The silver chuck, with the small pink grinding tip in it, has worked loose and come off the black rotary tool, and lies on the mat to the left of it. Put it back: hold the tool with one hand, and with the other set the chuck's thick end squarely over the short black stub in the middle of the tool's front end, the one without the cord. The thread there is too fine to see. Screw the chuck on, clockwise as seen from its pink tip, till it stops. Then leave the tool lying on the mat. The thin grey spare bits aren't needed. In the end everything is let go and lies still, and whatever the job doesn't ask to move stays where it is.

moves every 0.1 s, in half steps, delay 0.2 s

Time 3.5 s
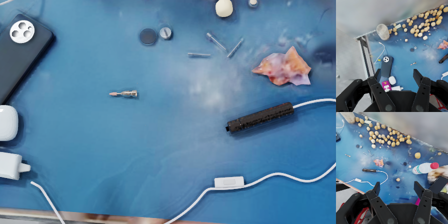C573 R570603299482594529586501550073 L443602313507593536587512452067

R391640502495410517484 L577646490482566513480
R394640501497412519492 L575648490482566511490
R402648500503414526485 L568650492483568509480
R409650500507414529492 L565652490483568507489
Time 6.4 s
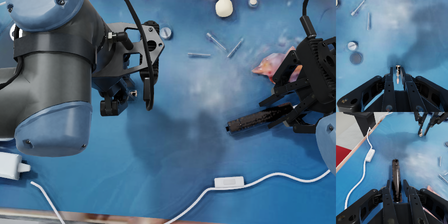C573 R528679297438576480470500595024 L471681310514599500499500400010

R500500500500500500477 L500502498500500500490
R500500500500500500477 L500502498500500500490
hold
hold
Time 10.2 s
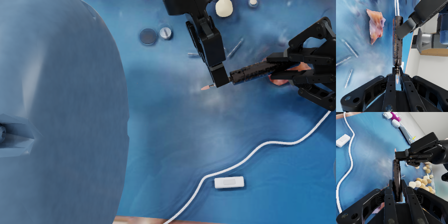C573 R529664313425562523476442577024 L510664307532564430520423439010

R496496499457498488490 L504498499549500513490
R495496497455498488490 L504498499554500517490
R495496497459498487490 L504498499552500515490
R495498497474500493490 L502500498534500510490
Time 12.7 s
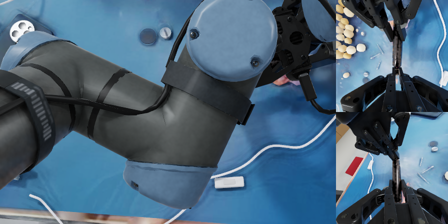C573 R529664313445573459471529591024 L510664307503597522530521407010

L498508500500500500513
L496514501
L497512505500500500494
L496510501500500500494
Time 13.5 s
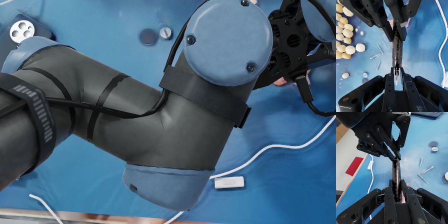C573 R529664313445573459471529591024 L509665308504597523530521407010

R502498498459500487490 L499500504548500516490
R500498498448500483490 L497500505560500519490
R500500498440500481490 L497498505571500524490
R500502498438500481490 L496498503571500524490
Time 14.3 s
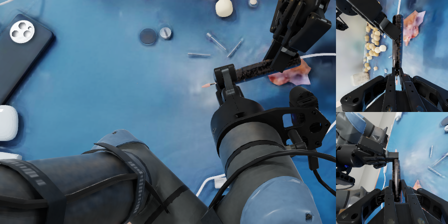C573 R529664313455550426481576562024 L509665309487563577519577440011

hold
hold
hold
hold
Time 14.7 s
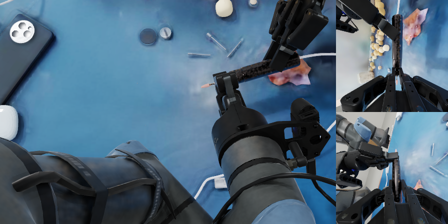C573 R529664312456547424481578559024 L509665309486560579518580443011

L498500498500498500524
L496500499500498500524
L492494491500500500524
L491488483500500500514
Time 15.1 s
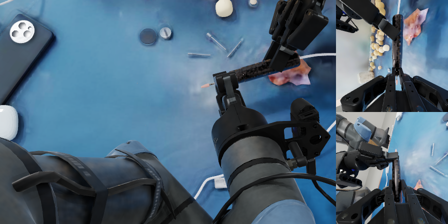C573 R529664312456547424481578559024 L509665309485560579518580443020

R499502494507500503490 L472470471
R498502488513500506490 L454458462
R498506476533502512490 L433450468
R496508466546502518490 L429454480
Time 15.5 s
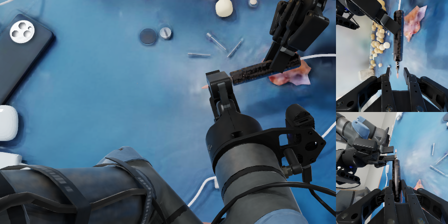C573 R529664311455549425480576562024 L504660304485560579518580443035

R495518452565502523490 L444468492
R494524446574502525490 L463478497
R497538448578500524490 L484492499
R496544456575500521490 L492494501
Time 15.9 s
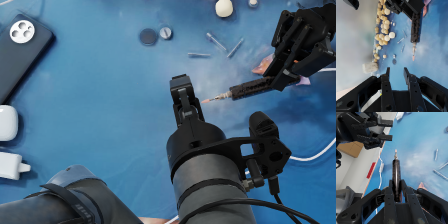C573 R529667304447567448473545585024 L494654302485560579518580443035

R497550472559498514490
R499546482545500510490
R499534494523498506490
R499524496511500504490
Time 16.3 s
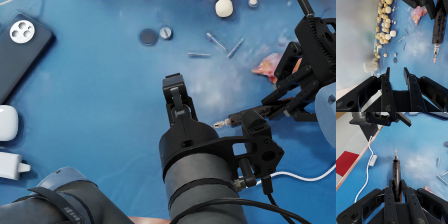C573 R528676298439576477470505595024 L492653302485560579518580443035

R498512500
R498510500
R498504500
hold
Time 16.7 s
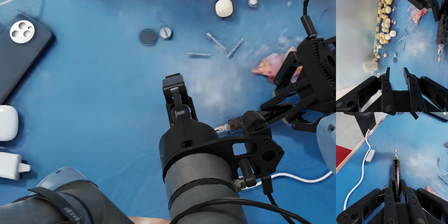C573 R528679297438576481470500595024 L492654302485560579518580443035

hold
hold
R500500498500500498517
R500500498500500498517
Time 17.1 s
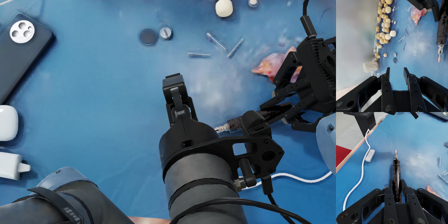C573 R528679297438576481470500595024 L492654302485560579518580443035

R502484500500500500517
R502466502500500500511
R513428506
R522404510
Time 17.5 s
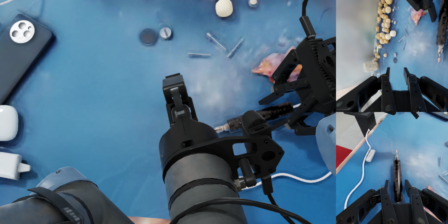C573 R529677297438576480470500595041 L492654302485560579518580443035

R525412512
R520438509
R511472504
R505486503
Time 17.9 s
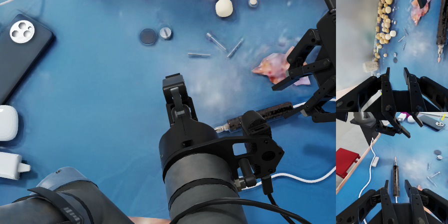C573 R532663298438576480470501595041 L492654302485560579518580443035

hold
hold
hold
hold
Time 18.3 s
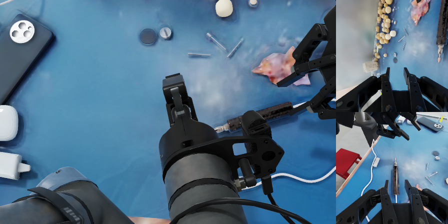C573 R533661298438576480470500595041 L492654302485560579518580443035

hold
hold
hold
hold
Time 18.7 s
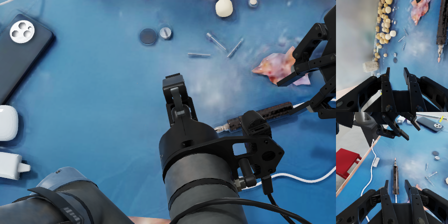C573 R533661299438576481470500595041 L492654302485560579518580443035

hold
hold
hold
hold
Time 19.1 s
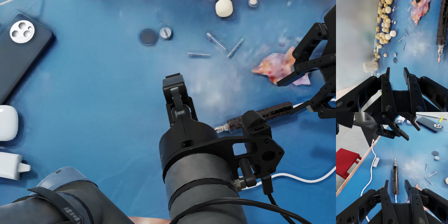C573 R533661299438576481470500595041 L492653302485560579518580443035

done
